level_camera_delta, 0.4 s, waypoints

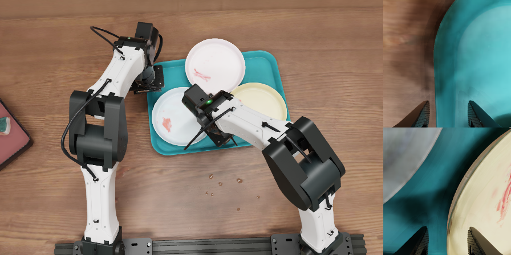R 96 892 305, 31 93 21, 72 -37 58, 33. L -145 897 434, -2 100 7, 99 1 12, 32. Camera 923, -2 94 33, 100 2 0

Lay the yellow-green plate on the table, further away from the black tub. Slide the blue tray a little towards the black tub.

R501500500500500500467 L499501499500500500468
